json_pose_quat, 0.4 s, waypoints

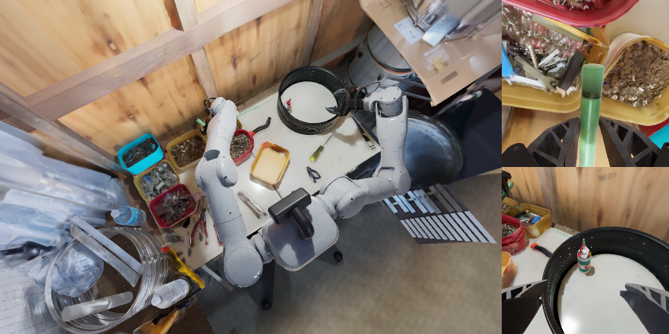R 366 -504 267, 71 39 -58, 49 -87 1, 79. L 611 37 162, 36 27 -89, -41 91 10, 17. Camera 27 151 1258, 26 -16 -95, -53 -85 0
{"right": {"position": [0.366, -0.504, 0.267], "rotation": [0.110, -0.859, -0.230, -0.443], "gripper": 0.079}, "left": {"position": [0.611, 0.037, 0.162], "rotation": [0.211, -0.194, 0.953, 0.097], "gripper": 0.017}}

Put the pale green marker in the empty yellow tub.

{"left": {"position": [0.604, 0.033, 0.170], "rotation": [0.209, -0.175, 0.958, 0.090], "gripper": 0.000}}
